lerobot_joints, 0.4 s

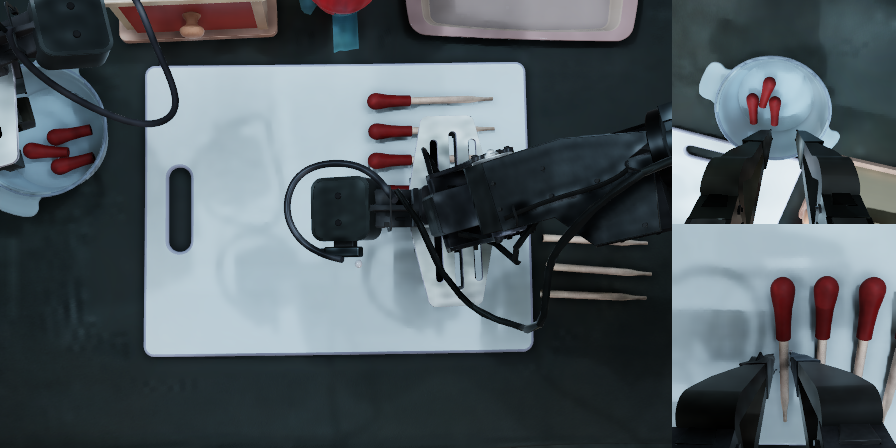R joints 13 12 25 -2 48 15, -80 -108 23, 0 5 -100, 100 0 0, 5. L joints 5 -20 47 0 57 -11, 19 243 92, -1 -9 -100, 96 26 -4, 20. Camera -129 -5 714, 7 -2 -100, -2 -100 2
{"right_j1.pos": 12.7, "right_j2.pos": 12.2, "right_j3.pos": 25.4, "right_j4.pos": -2.2, "right_j5.pos": 47.9, "right_j6.pos": 14.6, "right_grip.pos": 8, "left_j1.pos": 5.2, "left_j2.pos": -19.7, "left_j3.pos": 47.0, "left_j4.pos": 0.2, "left_j5.pos": 57.1, "left_j6.pos": -10.6, "left_grip.pos": 32}

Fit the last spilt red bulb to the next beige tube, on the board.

{"right_j1.pos": 12.9, "right_j2.pos": 10.2, "right_j3.pos": 26.0, "right_j4.pos": -2.5, "right_j5.pos": 48.1, "right_j6.pos": 15.1, "right_grip.pos": 27, "left_j1.pos": 5.2, "left_j2.pos": -19.6, "left_j3.pos": 47.0, "left_j4.pos": 0.3, "left_j5.pos": 57.1, "left_j6.pos": -10.6, "left_grip.pos": 31}
